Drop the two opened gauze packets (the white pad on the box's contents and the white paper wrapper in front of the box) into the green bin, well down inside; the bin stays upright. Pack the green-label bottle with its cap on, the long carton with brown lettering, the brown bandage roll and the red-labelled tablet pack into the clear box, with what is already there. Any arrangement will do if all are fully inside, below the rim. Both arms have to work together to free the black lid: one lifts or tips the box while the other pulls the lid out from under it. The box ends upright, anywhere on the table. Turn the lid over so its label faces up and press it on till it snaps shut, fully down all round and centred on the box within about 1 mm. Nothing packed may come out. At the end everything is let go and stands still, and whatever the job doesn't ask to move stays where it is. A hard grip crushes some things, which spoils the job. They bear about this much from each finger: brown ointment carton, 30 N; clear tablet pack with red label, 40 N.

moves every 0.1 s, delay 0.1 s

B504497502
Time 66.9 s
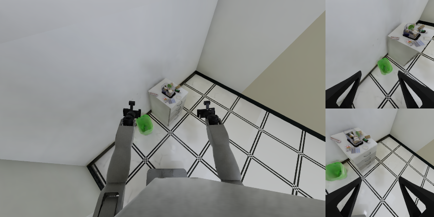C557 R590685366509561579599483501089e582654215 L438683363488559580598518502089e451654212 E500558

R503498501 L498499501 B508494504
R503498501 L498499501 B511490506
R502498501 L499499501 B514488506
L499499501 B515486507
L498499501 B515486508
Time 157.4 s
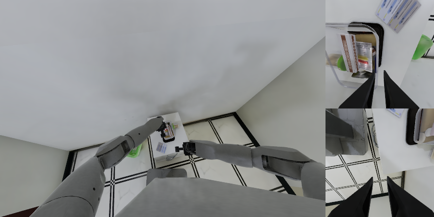C558 R555741289499600506494494600033e635622252 L499747339508600502405508471020e441638261 E500558

L500500500
R501501498 L504496502
L503498504
hold
hold
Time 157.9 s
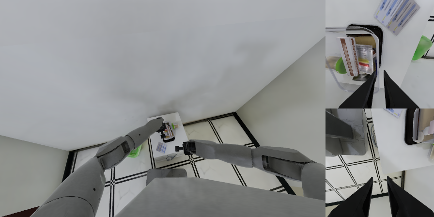C558 R555741290499600507494493600033e635622251 L499748337506600501404506471020e441638261 E500558

hold
hold
hold
hold
hold
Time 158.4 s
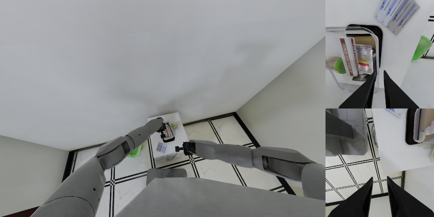C558 R555741290499600507494493600033e635623251 L499748337506600501404506471020e441638261 E500558

hold
R499500500500500500491 L502504499500500499491
R499500500500500500491 L503509498500500500491
R499500500500500500495 L504511498500500501505
R500500500e500505492 L505511498500500501511
Re500505491 L505506499500500500507
R500502497 L503502499
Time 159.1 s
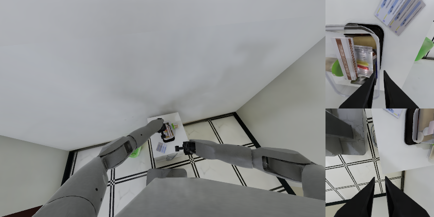C558 R554740292499600509494491599024e635623250 L500752337506600501405506470020e444638261 E500558

R501503494 L500500500500500500479
L500500500500500500479
R500499503 L500500500500500500491
R500499503
hold
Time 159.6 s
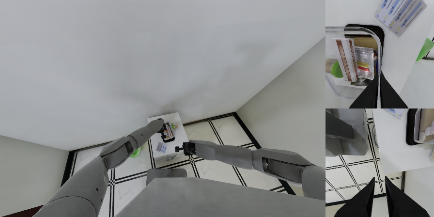C558 R554741290499600507494493600024e635624249 L500752337506600501405506471003e445639261 E500558

hold
hold
hold
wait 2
L500493500
L500485500
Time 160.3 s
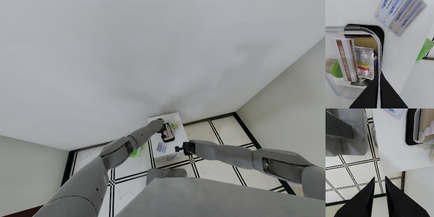C558 R554741290499600507494493600024e634624249 L500752336505600500404505471003e444638261 E500558

R488505508500498500500 L499486503500499499498
R476509516500496500500 L495489510501496498498
R468511522500495500500e470517513 L491491513501495499498
R460508524501495502500e466518512 L491493515500494499498
R461509523501495502500 L490496516500493499498
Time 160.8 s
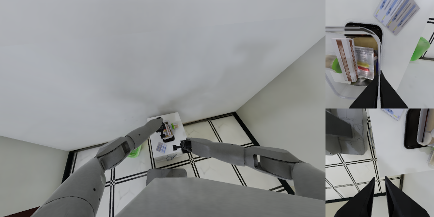C558 R546744298499600508489492599024e626628253 L496748338505600500406505466003e441638261 E500558

R467513517500495500500 L489497518501492499498
R468513518500495500500 L491497517501493499498
R466511522501495500500 L493497516500493499498
R465509524501495500500e462513510 L494496517501493499498
R468511523501495500500e463513506 L499496513501496498498
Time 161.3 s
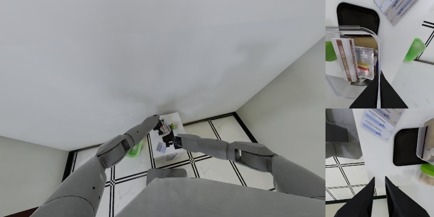C558 R532750306500600507480493598024e610633259 L488749344504600501411504455003e441637262 E500558

R474515517500497501500 L504496507
R483517509 L506497504
R488512507500498500500 L507497502
R492510507 L507497503
R497510507 L506497503
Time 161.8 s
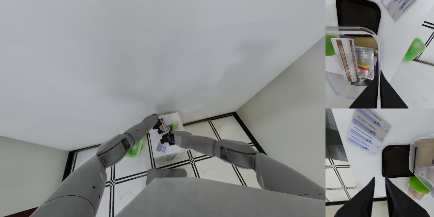C558 R522756312498600507477492597024e597637262 L488748346504600501412504454003e442637263 E500558

R498510506 L505497502
R497508505 L503497502
R497507505 L501499502
R494505504
R495505504e489505497
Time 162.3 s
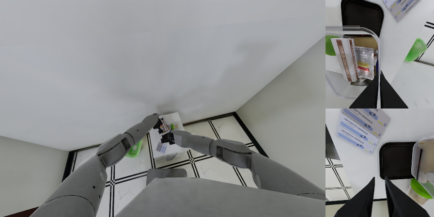C558 R524760315499600507477493597024e593638262 L489748346506600502412506454003e442636263 E500558

R496506504e490504497
R498505501
R498503498
R498501498
R498501498
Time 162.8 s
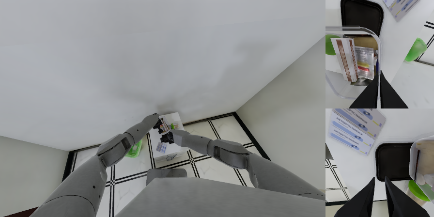C558 R523761317499600508477492597024e591639261 L489748346506600501412506454003e442636264 E500558

R498501498
hold
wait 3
R500503499
R499506499
R499508498
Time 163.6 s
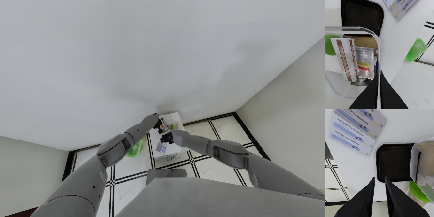C558 R523762317499600508477492597024e590639261 L489748346506600501412506454003e442636264 E500558

R498508497
R497507498
R498507498
R498507499
R498508498
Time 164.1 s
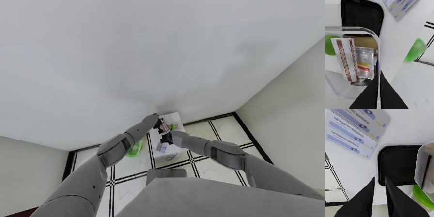C558 R522766316499600508476492597024e587640260 L489748346506600501412506454003e442636264 E500558

R499508499
R498508498
R498507499
R498507499
R498505499
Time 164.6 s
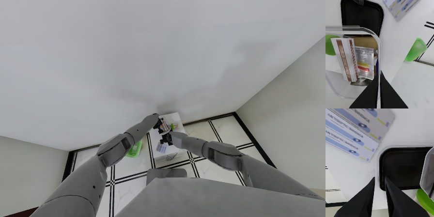C558 R522769315499600508476492597024e583641259 L489748346506600501412506454003e442636264 E500558

R499504499
R499504500
R500505501
R500505501
R499504500
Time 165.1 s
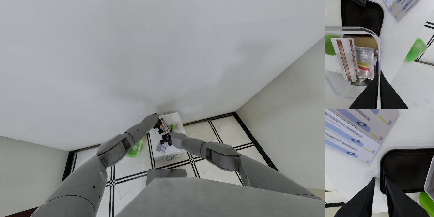C558 R522772315499600508476492597024e581642259 L489748346506600501412506454003e442636264 E500558

R499505500
R500500500
R500500500500500500500
R502500500
hold
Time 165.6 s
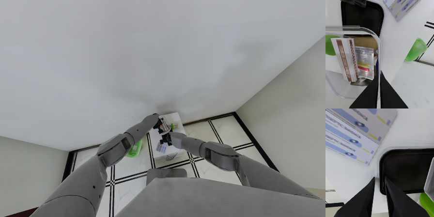C558 R522772315499600507477493597024e580642259 L489748346506600501412506454003e442636264 E500558

hold
hold
R500500499500500500476
R500500499500500500476
R500500499500500500489
hold
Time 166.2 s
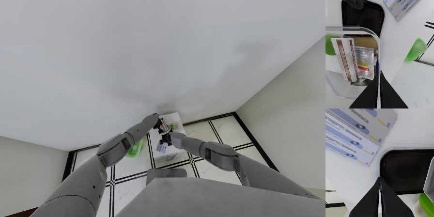C558 R521771315499600507477493597002e580642259 L489748346506600501412506454003e442636264 E500558

hold
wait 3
R500495500
R500491500
R501493502
R503498503
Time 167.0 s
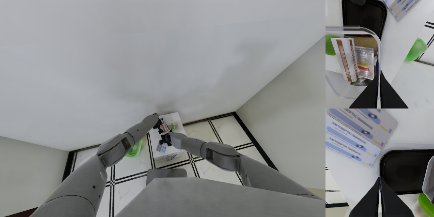C558 R520770313498600506476493597002e582642259 L489748346506600501412506454003e442636264 E500558

R502499503
R502499503
R502499503
R501500503
R501499503
hold
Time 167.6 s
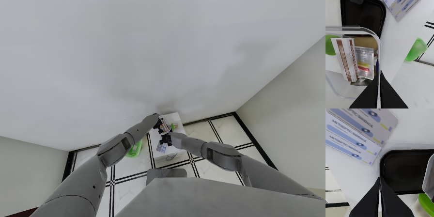C558 R521770314498600507477493597002e583642259 L489748346506600501412506454003e442636264 E500558

hold
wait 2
R503501485
R507500471
R508501473
R512505468 L502500492
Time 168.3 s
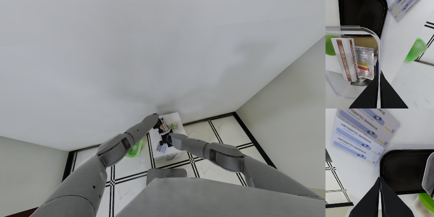C558 R522769307498600507477493597002e588642257 L489748346506600501411506454003e442637263 E500558

R514503467 L504500485
R506500476 L503500486
R512501475500497500498 L501502485
R517501472500494500498 L498503483
R514500473500494501498 L498501487
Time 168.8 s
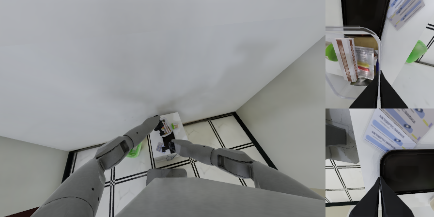C558 R527769295498600507473493596002e598642251 L492747340506600502411506454003e439638259 E500558

R521502473500494500498 L501501485
R523502471500492500498e526499481 L502501484
R519500474500493500498e523499481 L502501485
R522501470499494500498 L501502484
R522499468499492500498 L500502483
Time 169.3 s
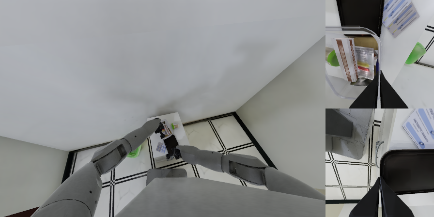C558 R537769283498600507463493593002e610641245 L494747334506600502411506454003e436639256 E500558

R517497475500492501498 L500501485
R513484487500496500498 L499507490
R507470494500498500498e526490491 L498512496
R501469500e521492491 L498511499
R500469502502499501498 L500508499
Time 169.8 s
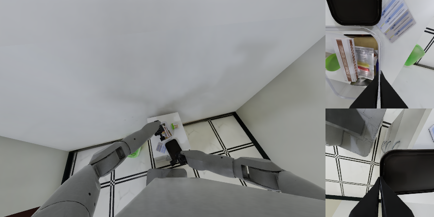C558 R542760276496600506456493589002e621636242 L493751330505600501412505454003e436640253 E500558

R502468497500498500498 L504506500
R500470497 L503505500
R501469503501498500498 L502505500
R501465505e517490497 L500505500
R500468504e515492495 L500505500
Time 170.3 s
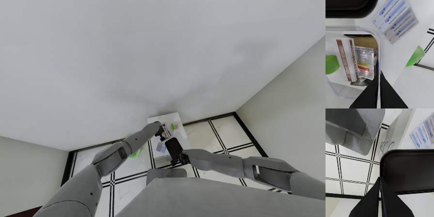C558 R542745275497600505452494588002e628632242 L494753330506600501412506454003e438641254 E500558

R500484502 L501503500
R501498496 L501502500
R501501496 L500502499500500501518
R499501498 L500502499500500501518
R500500499 L500502498500500500514
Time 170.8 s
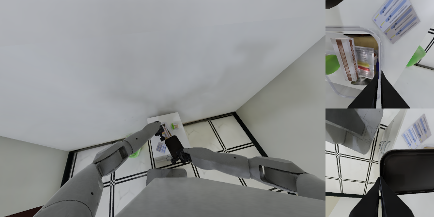C558 R542741276496600506453492588002e631630241 L494753331506600501412506454017e438641254 E500558

L498502498
L496502498
L497502499
L498501499
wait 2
L499486500
L499472500
L500466501500498499500
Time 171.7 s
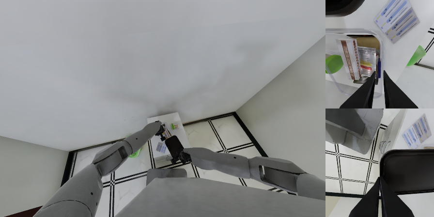C558 R542741276496600507453492588002e631630241 L496748330507600501411507455019e437640254 E500558

L497470502500496499500
L498480501498489497500
L500489499497484495500
Re500503494 L500495496496482494495
Re500503493 L502496495495482494495
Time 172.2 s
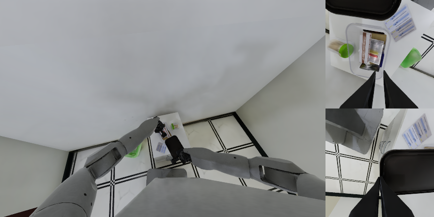C558 R543741276497600507453493588002e631630241 L495737334512599502423511437018e431640251 E500558

R499501498 L502496496495482494494
L503494499496482494500
L503493499496482494500
R499500502 L505493497496482494500
L506494497496483494500
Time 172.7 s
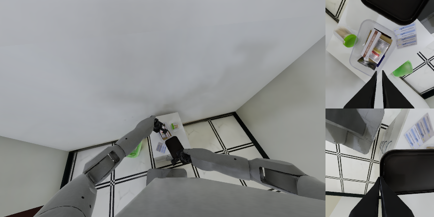C558 R543741275497600506453493588002e631631239 L494734334521598501449512415012e431642246 E500558

L507495496496483494500
L506494497495482494500
L506493498495482493500
Re500503493 L506493498496482493495
Re500503493 L505494498496482494495
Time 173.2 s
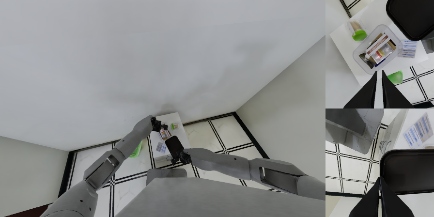C558 R543741276497600507453492588002e631631239 L495730335531595503480509403009e433645241 E500558

R500501497 L506494497496483494500
R500501496 L507494498496483494500
L506496498498490496500
L506496498498490496495
R501500502 L505494500497486494495
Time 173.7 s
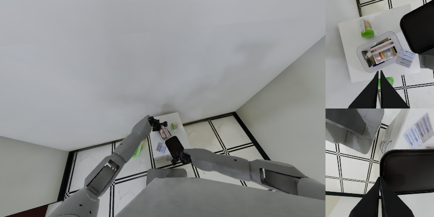C558 R543741275497600506453493588002e631631238 L496728335536593507505505400000e435647235 E500558

L506496499498489495500
L505497498498489496500
L504495500497485495500
Re499503494 L507496498497489495500
Re499503494 L506499496498497498500
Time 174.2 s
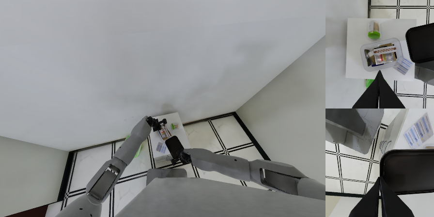C558 R543741276497600506453493588002e631631237 L497725336541590512528500404000e438649231 E500558

L503499498
R500501497 L502499500
L502499500
L502499500
L502499500
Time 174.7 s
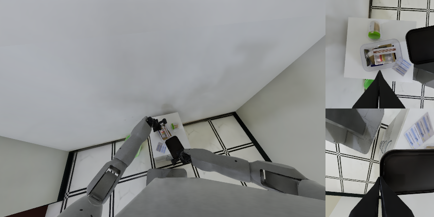C558 R543741276497600506453493588002e630632237 L497725336541590512528500404000e439649230 E500558

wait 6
R493501513
R485502526
R483501529
R478497535
R479499534
R484502528
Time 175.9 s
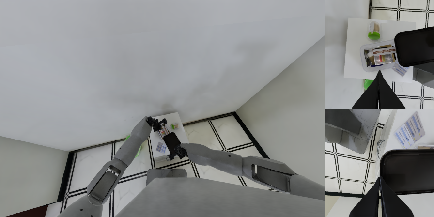C558 R537742287497600506453493588002e623635242 L497725336541590512528500404000e439649230 E500558

R482501529
R481501531
R484501528
R481499530
R480500532
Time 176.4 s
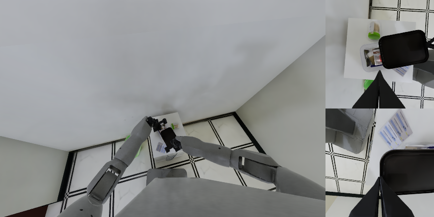C558 R529743300497600506453493588002e613637250 L497725336541590512528500404000e439649230 E500558

R483501528
R485503522
R489508514
R496513507
R498514502
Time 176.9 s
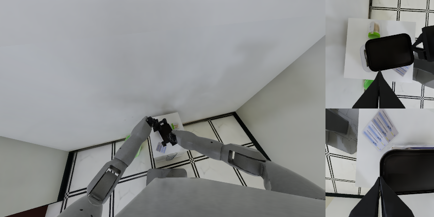C558 R524746311498600507453493588002e605638255 L497725336541590512528500404000e439649230 E500558

R498509499
R498504498
R498501498499499501514
R498500498499499501512
R500500500500500500510
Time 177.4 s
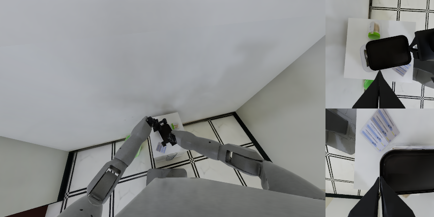C558 R524748310497600506452493588012e603639255 L497725336541590512528500404000e439649230 E500558

hold
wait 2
R500488499500500500507
R501477498501500500507
R500480497508499505508e522499485
R505489501515500508505e526501474
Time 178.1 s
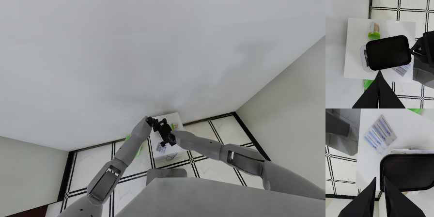C558 R520741311492599511452487587020e607638252 L497725336541590512528500404000e439649230 E500558

R511499492517501508506
R512505480514500507500
R508503483515499508506
R507500488516500508505
R507499491517500508506
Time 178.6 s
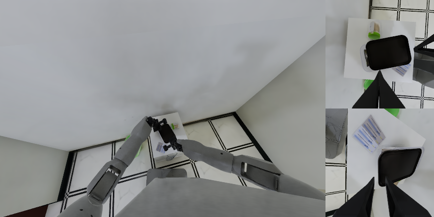C558 R523740308477589540457454578028e617639239 L497725336541590512528500404000e439649230 E500558

R506500491517500508500
R507502490516500508505
R507505487515500508500
R505506489516500508500
R506506492516500508500
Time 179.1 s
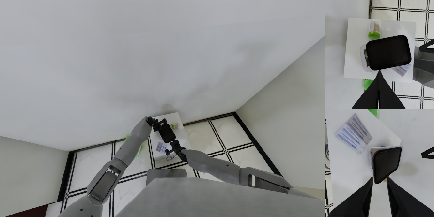C558 R524738307464566565469425558034e621641226 L497725336541590512528500404000e439649230 E500558

R505506492516500508500
R504506492516500508500
R501505492516500508500
R499505492516500509500
R500506493516500509505
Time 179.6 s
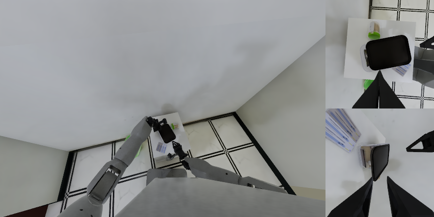C558 R527738306455536582483407532034e616644217 L497725336541590512528500404000e439649230 E500558

R501507493516500508505
R500506493516500508505
R499506494516500508500
R498506496509499504500
R496505498e487505494
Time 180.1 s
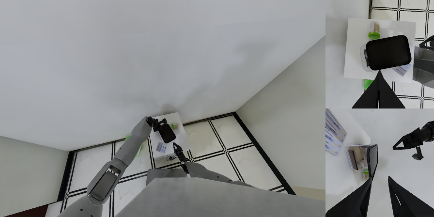C558 R527740303453507588496400506039e605649214 L497725336541590512528500404000e439649230 E500558

R496499500e495502494
hold
R500502496
R499502497
hold
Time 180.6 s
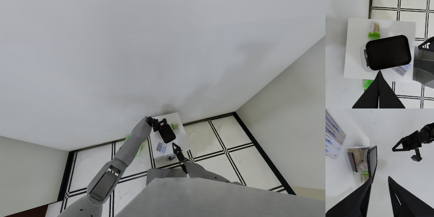C558 R526739304452506587497400505039e601650213 L497725336541590512528500404000e439649230 E500558

hold
hold
R499512506500501500496
R498525512500503500500
R495525517
R484510522
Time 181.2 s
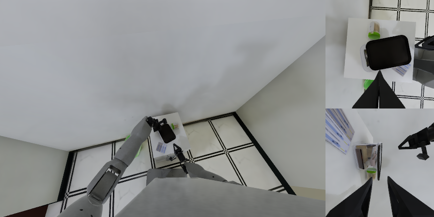C558 R529749305454510588494400508036e595651215 L497725336541590512528500404000e439649230 E500558

R483499524e472505510
R489500523e476503508
R494501511
R496502500
R500502498500500500464
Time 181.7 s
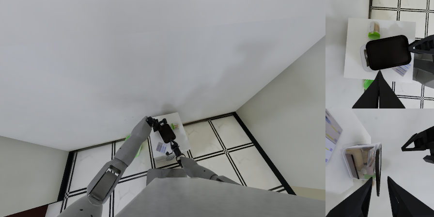C558 R522747314454506589498400505036e585653219 L497725336541590512528500404000e439649230 E500558

R501502498500500500464
R500501499500500500479
hold
R500500500500500500495
R500501500500500500495
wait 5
R502488500
R503476499
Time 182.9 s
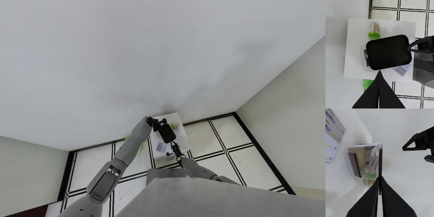C558 R522747314454508589497400507006e589652217 L497725336541590512528500404000e439649230 E500558

R520465493498500509495
R540465487495500516495
R553466483493501519495e553485461
R556467482493502519495e549482459
R552465479493502520495
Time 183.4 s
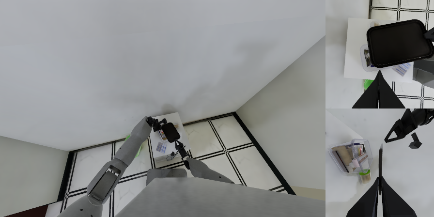C558 R538730311455503589521403514006e607648207 L497725336541590512528500404000e439649230 E500558

R544465477493500520495
R527480486485500532500
R511492495478500546500e499498479
R500498501476501552500e487505484
R492496499475502555496
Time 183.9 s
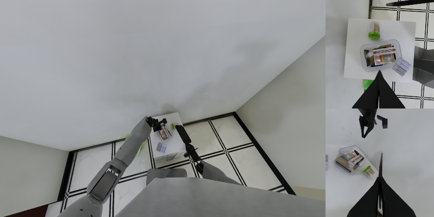C558 R552721306455502589571440537005e620642196 L497725336541590512528500404000e439649230 E500558

R491499495473500557496
R498496498471501562496
R501494501468502570496
R503492502465502579496
R503488505461504590496
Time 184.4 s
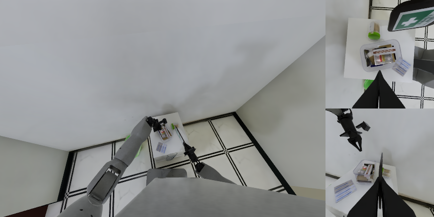C558 R548725303454507588588501547005e618642194 L497725336541590512528500404000e439649230 E500558

R503485506459506597496e484505484
R503481504464506591496e482506482
R494484509467508587496e471511486
R482488511471508582496e461516492
R469492513476507577496e452520499
